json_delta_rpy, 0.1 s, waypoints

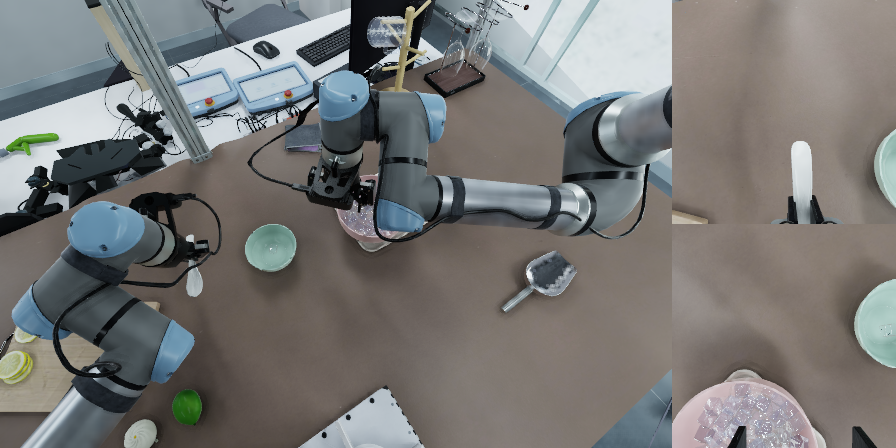R 487 -239 181, -1 0 -100, 74 67 0, 87. L 571 115 138, 28 -9 -96, -31 -95 0, 14. Camera 153 -21 799, 42 -26 -87, -52 -85 0

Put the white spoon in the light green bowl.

{"right": {"position": {"x": -29.6, "y": -81.1, "z": 31.5}, "rotation": {"roll": 0.3, "pitch": -0.3, "yaw": -0.1}, "grip": 1.00}, "left": {"position": {"x": -0.9, "y": -117.9, "z": 1.6}, "rotation": {"roll": -1.5, "pitch": -3.5, "yaw": 1.1}, "grip": 0.00}}
